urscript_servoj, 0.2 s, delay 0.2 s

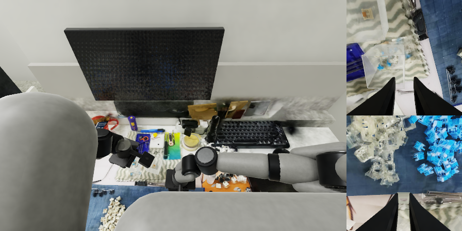R joints -26 25 -78 -98 -70 -13 -70, 301 41 43, 0 0 -100, 5 100 0, 13. L joints -18 70 -53 -120 -36 20 -59, 375 238 99, 1 0 -100, -93 36 -1, 22. Torso joints 709. Base. Camera 63 62 715, 68 1 -74, 1 -100 0
servoj([-0.4565, 0.4403, -1.3690, -1.7032, -1.2167, -0.2184, -1.2274]) # right
rq_move(219) # right
servoj([-0.3208, 1.2177, -0.9228, -2.0968, -0.6325, 0.3457, -1.0380]) # left
rq_move(193) # left
set_torso([0.709])
set_base([0.000, 0.000, 0.0000])

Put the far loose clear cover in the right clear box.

servoj([-0.4594, 0.4706, -1.3669, -1.7734, -1.1877, -0.1458, -1.2697]) # right
rq_move(255) # right
servoj([-0.2771, 1.3498, -0.9948, -2.2258, -0.5968, 0.4520, -0.9246]) # left
rq_move(188) # left
set_base([0.000, 0.000, -0.0002])
